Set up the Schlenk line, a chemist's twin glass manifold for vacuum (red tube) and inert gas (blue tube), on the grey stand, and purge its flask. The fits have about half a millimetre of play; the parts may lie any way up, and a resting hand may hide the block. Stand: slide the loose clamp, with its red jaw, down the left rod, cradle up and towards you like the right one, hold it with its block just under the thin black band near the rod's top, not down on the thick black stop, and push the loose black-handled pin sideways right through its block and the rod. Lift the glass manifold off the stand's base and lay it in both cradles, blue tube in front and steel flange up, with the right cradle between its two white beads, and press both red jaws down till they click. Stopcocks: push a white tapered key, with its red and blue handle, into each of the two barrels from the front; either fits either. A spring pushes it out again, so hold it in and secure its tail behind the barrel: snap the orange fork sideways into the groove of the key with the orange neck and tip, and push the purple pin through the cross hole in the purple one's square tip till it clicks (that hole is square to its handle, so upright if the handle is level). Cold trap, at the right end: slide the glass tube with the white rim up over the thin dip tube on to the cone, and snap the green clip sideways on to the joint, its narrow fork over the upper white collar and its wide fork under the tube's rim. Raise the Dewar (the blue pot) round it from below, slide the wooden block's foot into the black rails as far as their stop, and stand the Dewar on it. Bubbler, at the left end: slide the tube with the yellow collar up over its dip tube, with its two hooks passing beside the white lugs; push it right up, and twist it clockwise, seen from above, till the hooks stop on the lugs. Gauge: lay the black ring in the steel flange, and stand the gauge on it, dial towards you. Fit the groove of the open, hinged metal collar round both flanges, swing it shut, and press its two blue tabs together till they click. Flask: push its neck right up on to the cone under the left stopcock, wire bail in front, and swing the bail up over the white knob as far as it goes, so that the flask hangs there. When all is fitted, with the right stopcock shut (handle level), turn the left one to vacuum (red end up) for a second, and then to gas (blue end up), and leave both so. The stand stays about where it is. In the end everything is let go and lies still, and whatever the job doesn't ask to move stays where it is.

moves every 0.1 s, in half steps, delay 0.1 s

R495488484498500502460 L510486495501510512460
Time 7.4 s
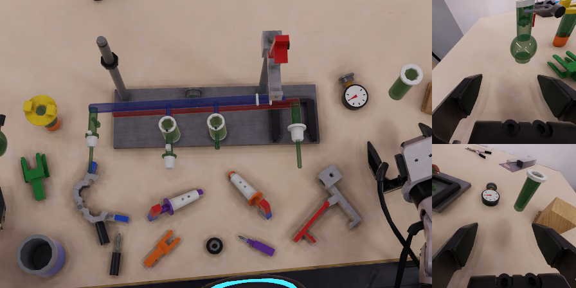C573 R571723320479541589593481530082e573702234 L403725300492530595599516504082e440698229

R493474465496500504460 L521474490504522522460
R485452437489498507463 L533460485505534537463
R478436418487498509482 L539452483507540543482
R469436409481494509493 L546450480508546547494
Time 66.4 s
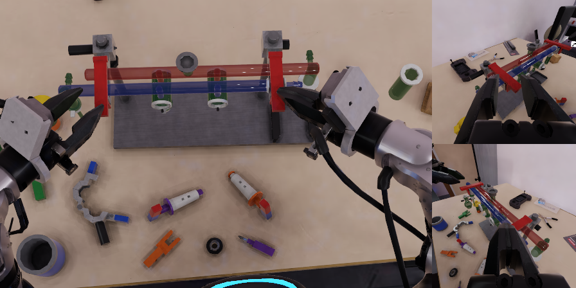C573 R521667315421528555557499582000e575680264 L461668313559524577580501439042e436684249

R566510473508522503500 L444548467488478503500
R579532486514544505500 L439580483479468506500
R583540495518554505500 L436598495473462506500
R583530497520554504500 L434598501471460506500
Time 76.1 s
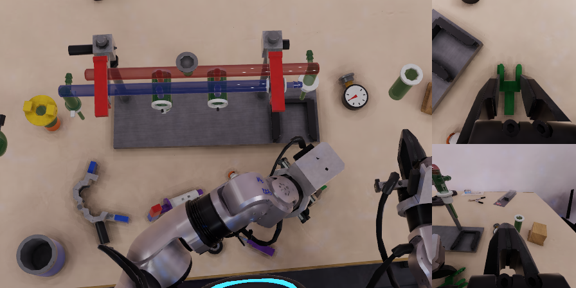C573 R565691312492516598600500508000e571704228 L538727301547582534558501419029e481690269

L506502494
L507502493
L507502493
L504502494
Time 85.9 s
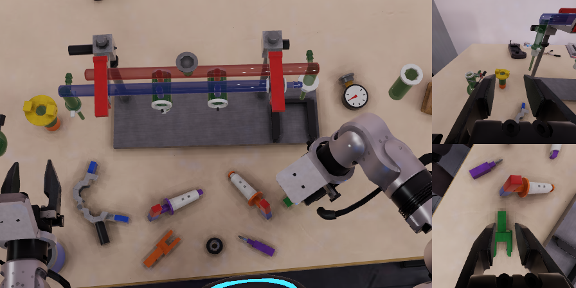C573 R532726296462589477444497583029e573676268 L438692301492515599600500508042e443698214

R497518492
R499520492
R499522492
R501520492
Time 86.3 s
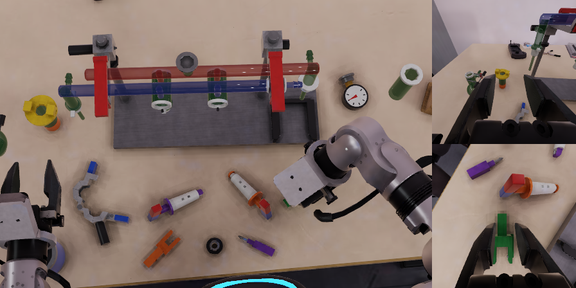C573 R530728295460589476444497583029e572677268 L438692301492515599600500508042e443698214

R502514494
R504510494
R504510494
R502510494
R504510494e498494504
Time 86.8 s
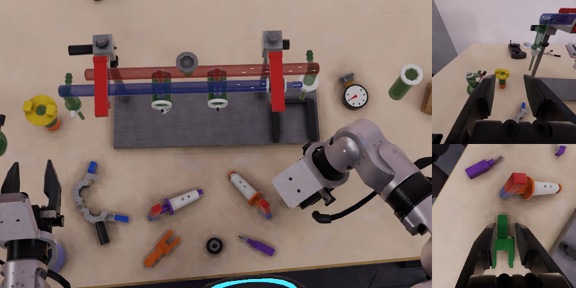C573 R530729295461589476444497583029e572677269 L438692301492515599600500508042e443698214

R502506496e500492504
hold
hold
hold
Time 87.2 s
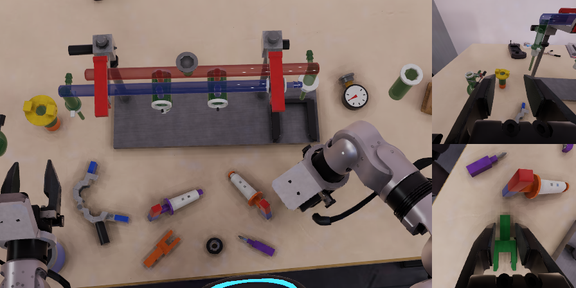C573 R531730295462589476443498582029e572677269 L438692301492515599600500508042e443698214

R500498500500500502471
R500500500500500500471
R500500502500500500485
R500500502500500500487
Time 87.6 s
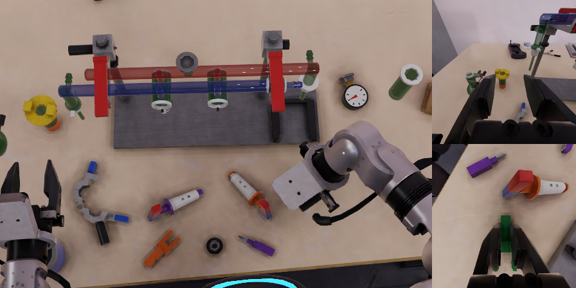C573 R531730294462589475443498582013e572677269 L438692301492515599600500508042e443698214

R500500500500500500487
R498500498500498500487
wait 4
R500484500
R500468500
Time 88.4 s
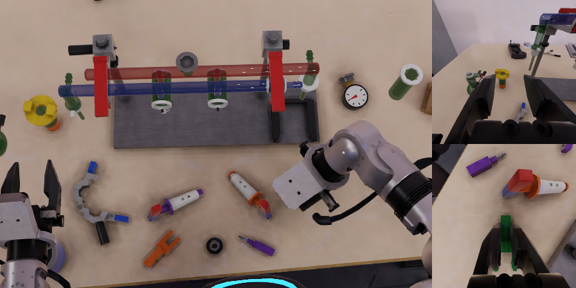C573 R531730295462589476443498582013e572676269 L438692301492515599600500508042e443698214

R500448500
R498436502
R498454500
R498478500
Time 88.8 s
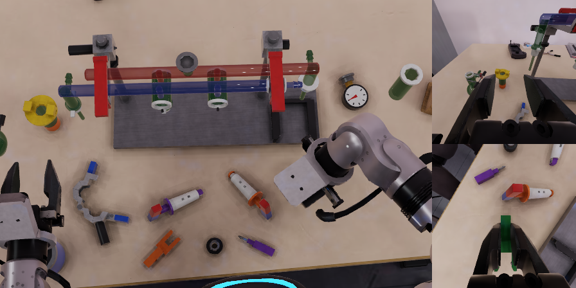C573 R531722295463589475442498582013e573672269 L438692301492515599600500508042e443698214

R500494500
R500496502
R500496504
R502496504
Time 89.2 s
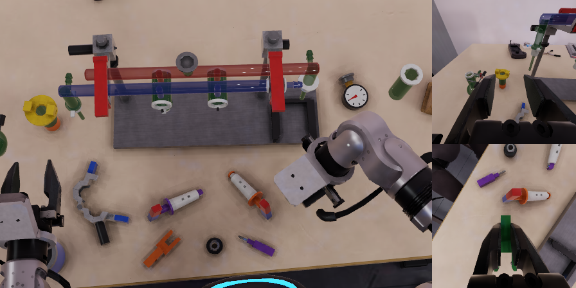C573 R531721294462589475442499582013e574672269 L438692301492515599600500508042e443698214

R502498504
hold
hold
hold
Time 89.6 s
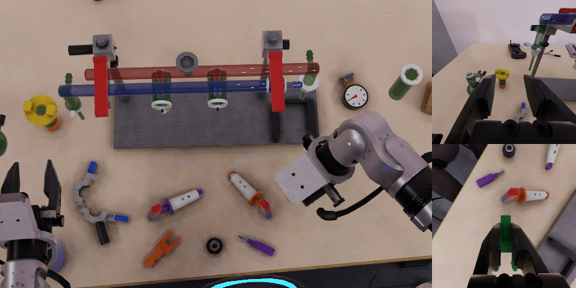C573 R531720295462589475443498582013e574671268 L438692301492515599600500508042e443698214

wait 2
R493486483502502500490
R486474469504502502490
R470450445506504504490
R455434430507504507490
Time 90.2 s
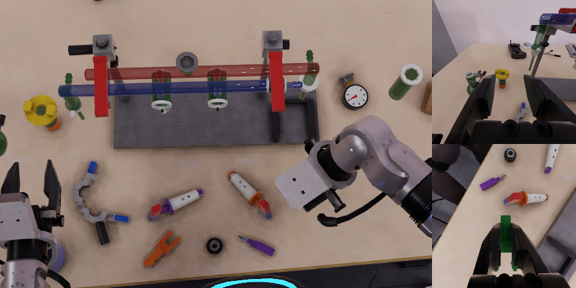C573 R529716291461589478445496583013e576668266 L438692301492515599600500508042e443698214

R445426431507504507490
R441428441507504507490
R432430472509508509490
R428430498511512509490
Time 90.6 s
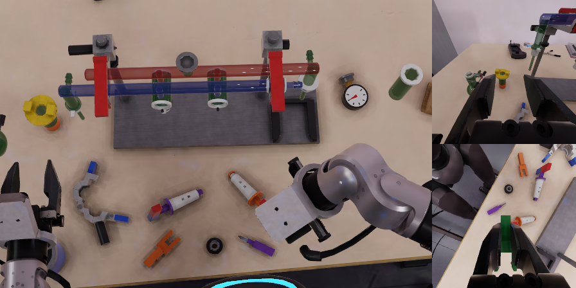C573 R519702281456589485447487584013e576662266 L438692301492515599600500508042e443698214

R429444532509512507490
R437458555508512505490
R452476570506512504490
R464488575508512503490
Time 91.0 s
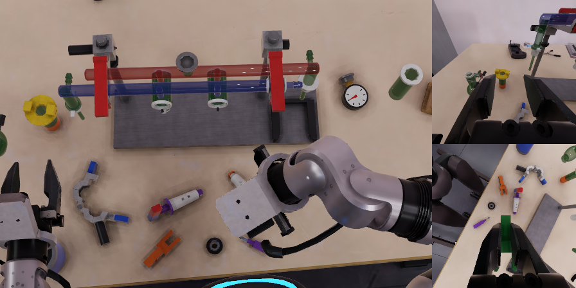C573 R506692288451587492451480585013e569659273 L438692301492515599600500508042e443698214

R480496555506508500490
R489500537506506500490
R498502520
R499502510
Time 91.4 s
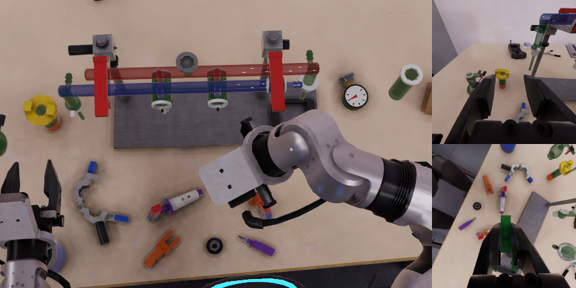C573 R503691294449586495454478586013e564659276 L438692301492515599600500508042e443698214

R500502506
R500502506
R500502506
R500502506
R500502506
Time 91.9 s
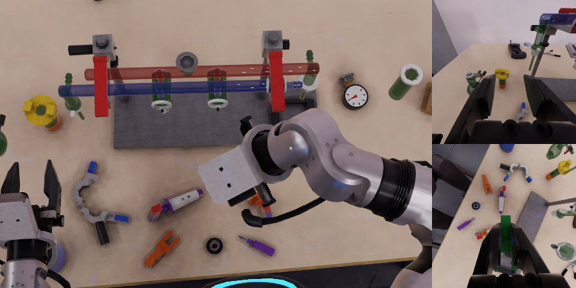C573 R503691295450586496454477586013e564659276 L438692301492515599600500508042e443698214

hold
hold
hold
hold
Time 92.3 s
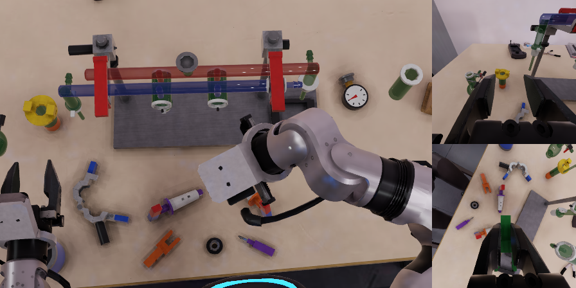C573 R503692295450586496454477586013e564659276 L438692301492515599600500508042e443698214

L514498499509506511486
L528498498516512523486
L546496496525518536492
L557492494529524544500
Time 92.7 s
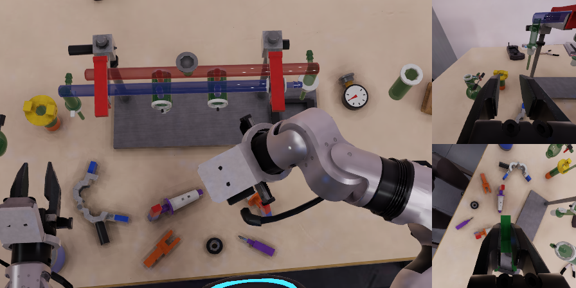C573 R503692295450586496454477586013e564659276 L442692300497507600599510503028e445699212

L565492493532528549500
L569494493534530553500
L573496492536530553500
L575498490536532553500
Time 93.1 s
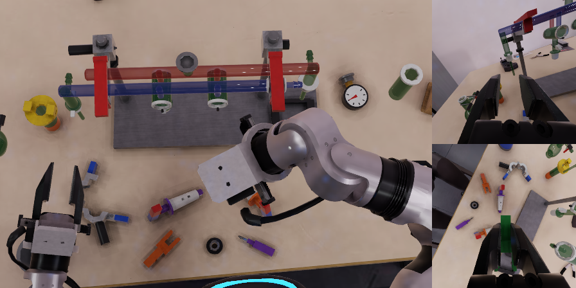C573 R503692295450586496454477586013e564659276 L450691299511491599593536493028e448700209

L575500488536532553500
L575500488534532553500
L573500488532530551500
L569502487530528547500
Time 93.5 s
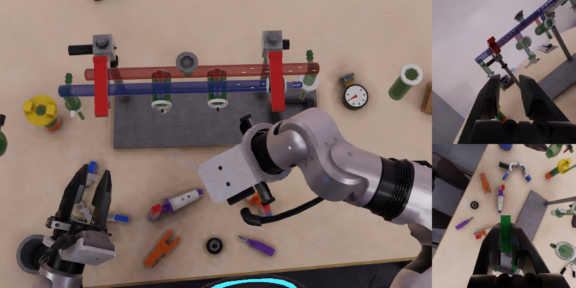C573 R503692295450586496454477586013e564659276 L463690298537477590572569489028e448702212

L567502487532528547500
L569502485532530549500
L571504486532530551500
L571504486532530551500
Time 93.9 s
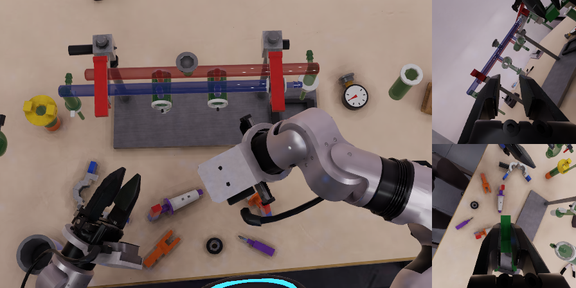C573 R503692295450586496454477586013e564659276 L475690296559475577545589495028e447703218

L567504485532528549500
L563506487530528547500
L563506487530528547500
L565504487530528549500
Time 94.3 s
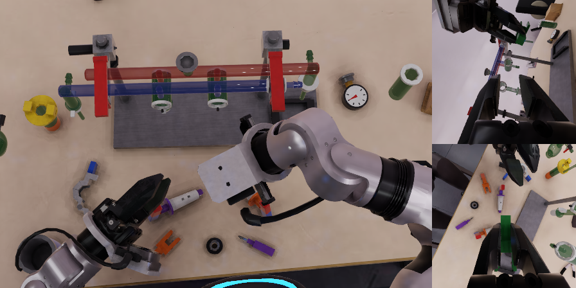C573 R503692295450586496454477586013e564659276 L486690295578482560516598508028e445702225

L555504486527524540500
L547502488522520532500
L533502491514514521500
L525498494511512515500
